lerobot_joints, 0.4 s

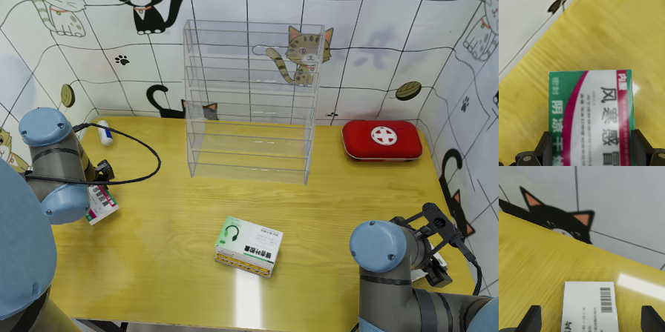R joints 87 -81 150 -184 -127 53, 384 -358 68, 29 -64 -71, -91 -41 0, 87. L joints -64 -103 -125 -30 95 -17, 516 429 53, 19 18 -96, 68 -73 0, 71. Camera 76 6 755, 61 3 -79, 4 -100 -1
{"right_j1.pos": 86.7, "right_j2.pos": -80.9, "right_j3.pos": 150.0, "right_j4.pos": -183.9, "right_j5.pos": -126.9, "right_j6.pos": 53.3, "right_grip.pos": 100, "left_j1.pos": -64.4, "left_j2.pos": -102.8, "left_j3.pos": -124.6, "left_j4.pos": -29.7, "left_j5.pos": 94.9, "left_j6.pos": -17.2, "left_grip.pos": 81}

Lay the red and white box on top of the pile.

{"right_j1.pos": 86.8, "right_j2.pos": -80.7, "right_j3.pos": 149.7, "right_j4.pos": -183.4, "right_j5.pos": -127.4, "right_j6.pos": 53.6, "right_grip.pos": 100, "left_j1.pos": -64.7, "left_j2.pos": -101.5, "left_j3.pos": -124.2, "left_j4.pos": -31.5, "left_j5.pos": 94.9, "left_j6.pos": -17.5, "left_grip.pos": 80}
